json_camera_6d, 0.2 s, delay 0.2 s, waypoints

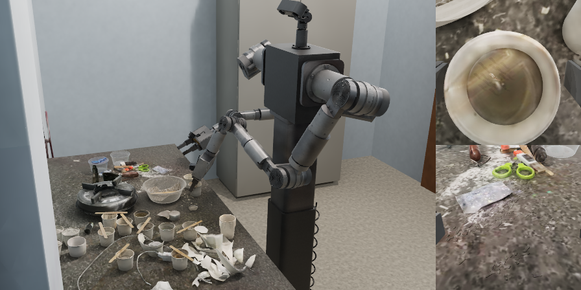R -164 22 2312, -85 50 -16, -35 -29 89, 80. L -95 163 2016, -41 82 40, 26 -32 91, 68. Camera 887, 0 -94 -34
{"right": {"position": [-0.164, 0.022, 2.312], "rotation": [-0.402, -0.812, -0.423, -0.345, -0.293, 0.891], "gripper": 0.080}, "left": {"position": [-0.095, 0.163, 2.016], "rotation": [-0.877, -0.474, 0.082, 0.258, -0.321, 0.911], "gripper": 0.068}}

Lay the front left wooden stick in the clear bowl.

{"right": {"position": [-0.164, 0.022, 2.312], "rotation": [-0.401, -0.812, -0.425, -0.346, -0.295, 0.891], "gripper": 0.080}, "left": {"position": [-0.095, 0.143, 2.008], "rotation": [-0.875, -0.476, 0.084, 0.264, -0.325, 0.908], "gripper": 0.067}}
